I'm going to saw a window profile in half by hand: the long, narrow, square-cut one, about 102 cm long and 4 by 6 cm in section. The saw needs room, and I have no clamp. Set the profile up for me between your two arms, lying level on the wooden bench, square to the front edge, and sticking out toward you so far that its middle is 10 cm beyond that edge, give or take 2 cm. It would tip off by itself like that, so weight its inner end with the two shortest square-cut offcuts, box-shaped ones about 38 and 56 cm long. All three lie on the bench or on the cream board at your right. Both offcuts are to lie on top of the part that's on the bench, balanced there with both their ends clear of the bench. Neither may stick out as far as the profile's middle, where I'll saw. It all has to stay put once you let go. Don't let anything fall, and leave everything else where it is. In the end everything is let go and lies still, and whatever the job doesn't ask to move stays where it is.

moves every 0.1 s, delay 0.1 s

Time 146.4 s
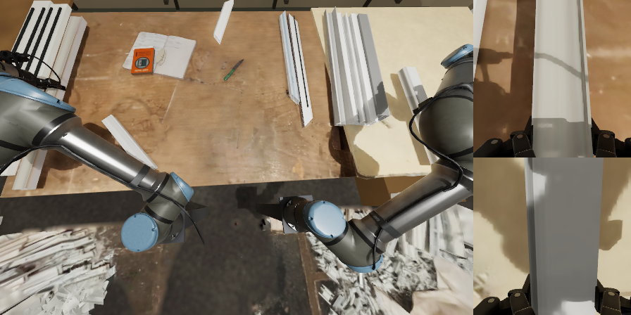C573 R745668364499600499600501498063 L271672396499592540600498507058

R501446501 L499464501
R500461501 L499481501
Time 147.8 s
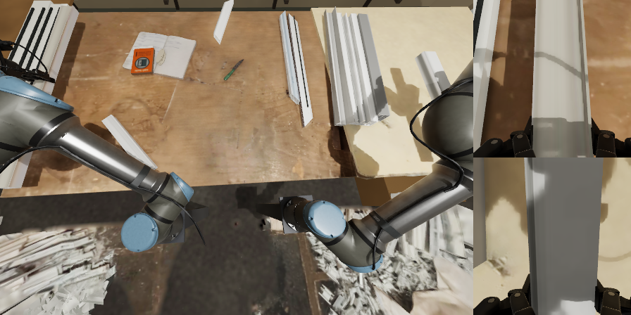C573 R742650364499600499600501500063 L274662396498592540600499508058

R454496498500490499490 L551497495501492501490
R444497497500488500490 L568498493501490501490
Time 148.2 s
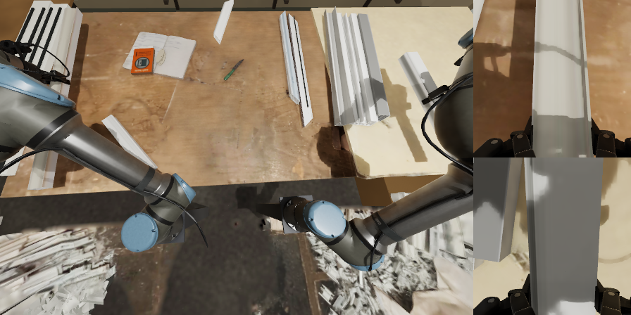C573 R727649363500600499599500512063 L292662394493591540598499518058

R440498497501488500490 L576498492500489500490
R440498497500488500490 L577499492501489500490
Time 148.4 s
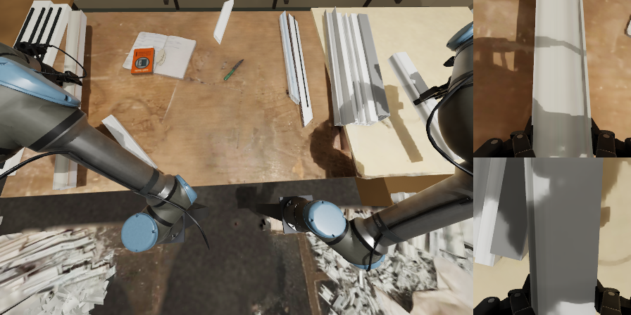C573 R713649363500600500598500522063 L310663392490592539596499527058

R441498498500488500490 L577499492501489501490
R441498498500487499490 L577500491501490501490
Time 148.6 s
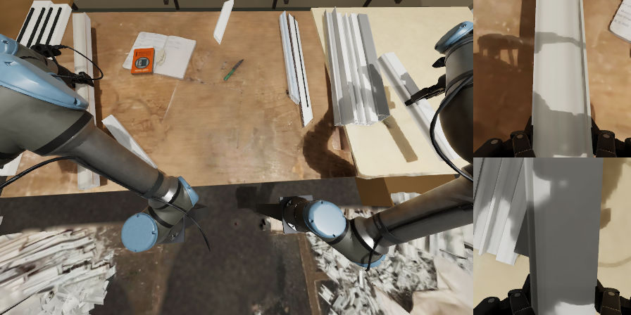C573 R705649362499600500596501527063 L321663391488592538595499532058

R441498497500487499490 L576500491500490501490
R440499497500487500490 L576500491500490500490
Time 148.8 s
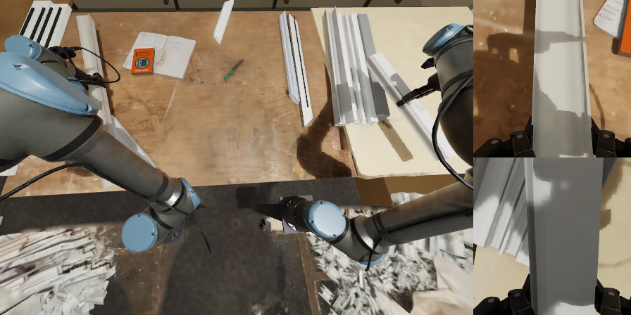C573 R692649362500600500593500537063 L338664388485592537592499539058

R441499496500488500490 L577500492500489501490
R441499497500488500490 L577500490501490501490
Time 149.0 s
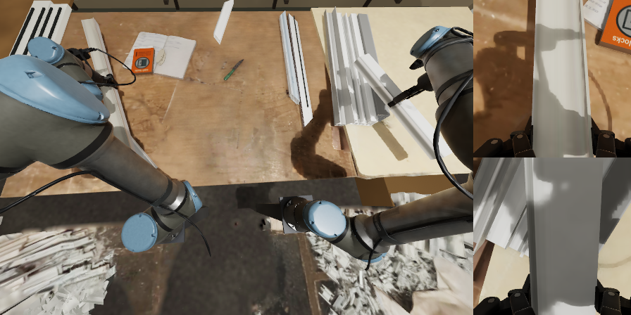C573 R681649361500600500590500544063 L353664387482592536589500545058

R440499497500488500490 L577501490501490501490
R440500497500488500490 L576501486501491500490
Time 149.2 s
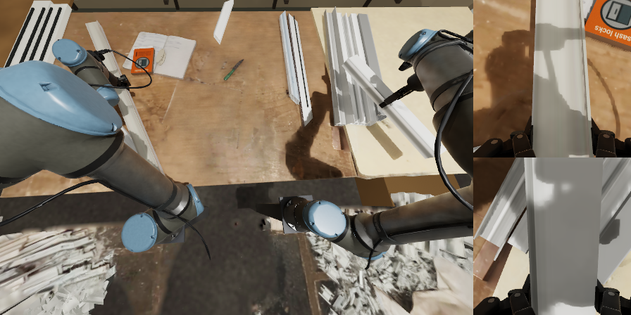C573 R670649361500600499586500551063 L367665385480592535586500551058

R441500496500488500490 L574500483500492500490
R441500497500487500490 L573500477500494500490
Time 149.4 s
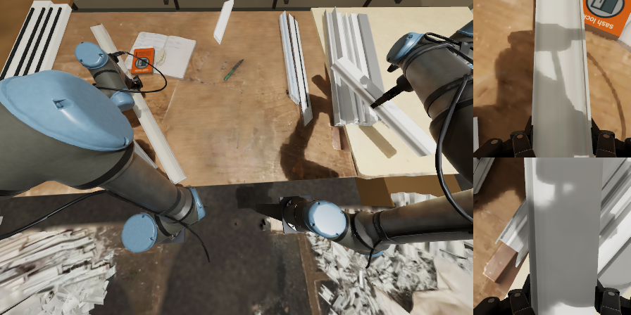C573 R659649360500600500582500557063 L381665382478592533583500556058

R441499496500487500490 L572500473501495501490
R441499497500487500490 L570501468501497501490
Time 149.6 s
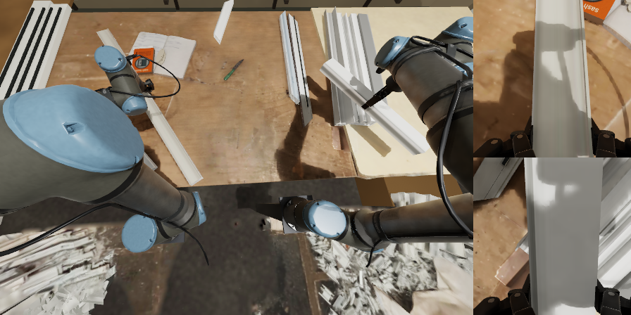C573 R651649360500600499578500562063 L391666378477592532582500558058

R441500496500488500490 L568500464
R441500497500488500490 L565500459
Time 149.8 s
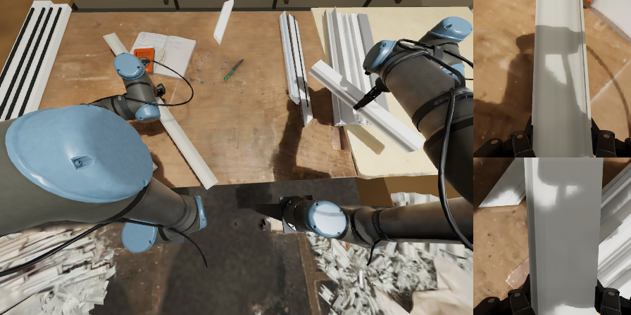C573 R638649359500600499572501570063 L407666371476592532581500559058

R441500496501488500490 L562500455501502500490
R440500497501488500490 L558500450501504500490
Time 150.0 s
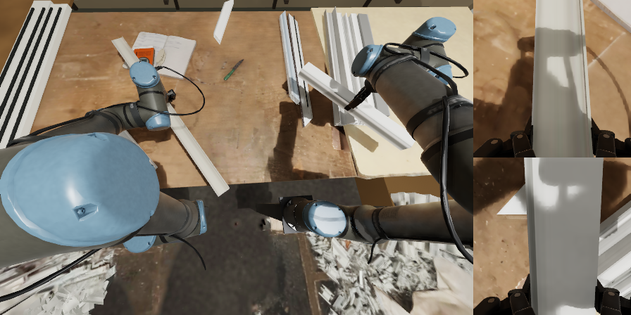C573 R627649358500600500566500575063 L419667362476592532581500559058

R441500496500488500490 L556500447501506500490
R441500497500488500490 L552500444500507500490
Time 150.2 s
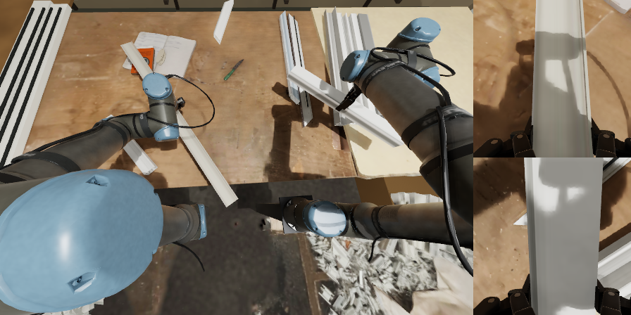C573 R616649358500600500560500580063 L429667353478592533583500556058

R441500496500487500490 L549500441500508500490
R441501496500487500490 L546500439500508501490
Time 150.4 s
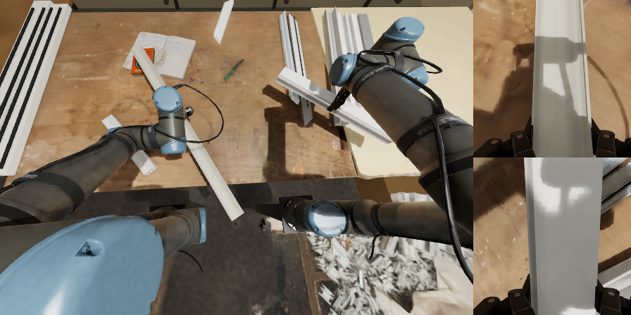C573 R605649357500600500554500584063 L439667342480592534586500552058

R441500496500488500490 L546500437501509501490
R441501496500488500490 L545500437501509500490
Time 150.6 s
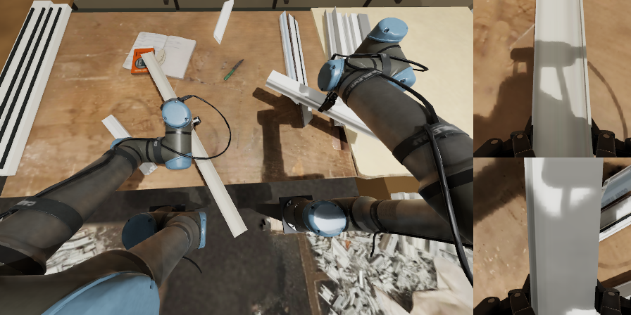C573 R595649357500600500546500589063 L447667330481592535588500547058

R441501496500488500490 L545500436501510500490
R441501496500488500490 L544500437500510500490
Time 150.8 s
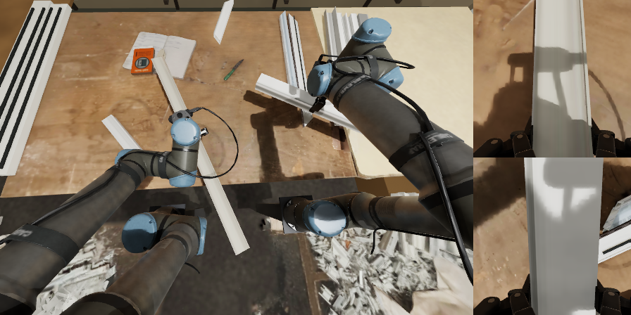C573 R584650356500600500539500592063 L456668319484591537591500541058

R441500496500488500490 L545500437500510500490
R441500496500488500490 L544500437500509500490
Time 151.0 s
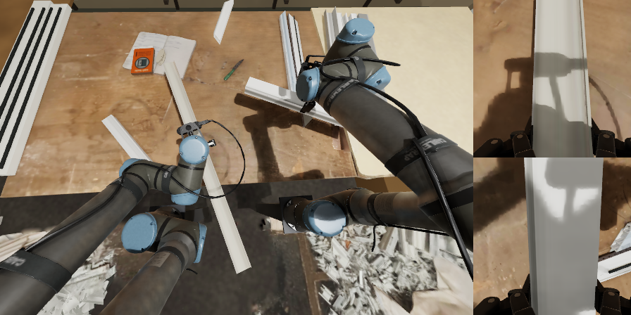C573 R576650356500600500534500594063 L462668310485592537593500537058

R441501496500487500490 L545501437501509500490
R441501496500488500490 L545501437501510500490
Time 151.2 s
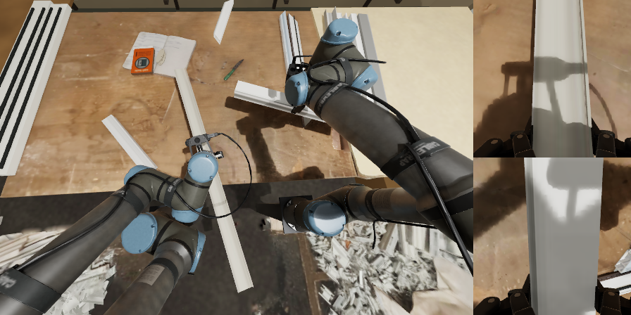C573 R562650355500600500525500597063 L472668295488592538595500530058

R441501497500488500490 L545502437500510500490
R441500497500488500490 L545502437500510500490
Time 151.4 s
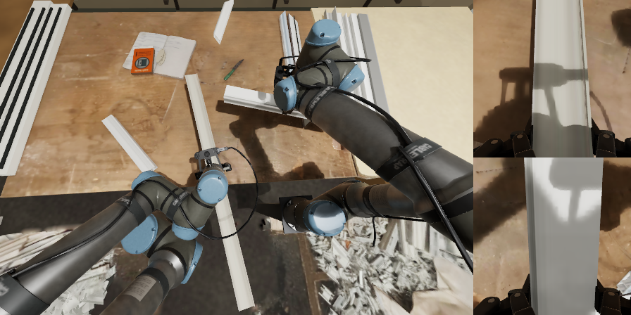C573 R551650354500600500517500598063 L481669283491592539597500523058

R442501497500487500490 L545502437501509500490
R445501497500488500490 L541504442501509500490
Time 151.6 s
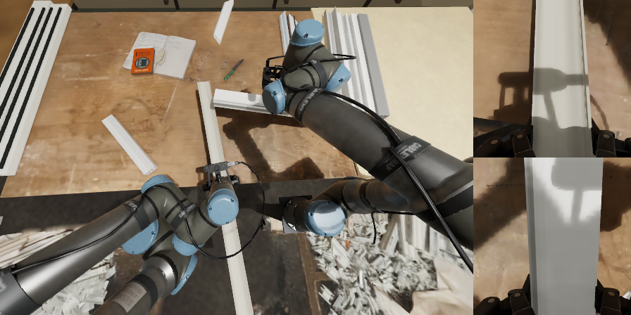C573 R541650353500600500509500600063 L489669272493592540598500517058

R448501498500489500490 L538505447500508500490
R457500498500491500490 L530507459500507500490
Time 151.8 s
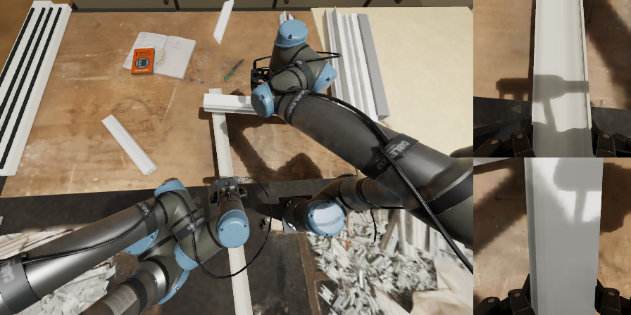C573 R531650353500600500502500600063 L496670262495592540599500512058

R463500498500493500490 L526508465500505500490
R475500498500495500490 L515510480501503500490
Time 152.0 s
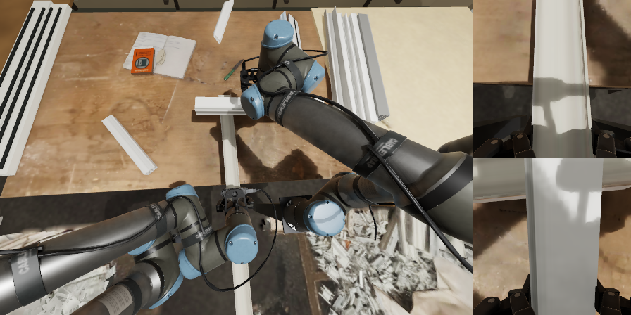C573 R524650353500600500497500600063 L501672255497592540600500508058

R481501498500496500490 L510510488
R492501499 L503507498
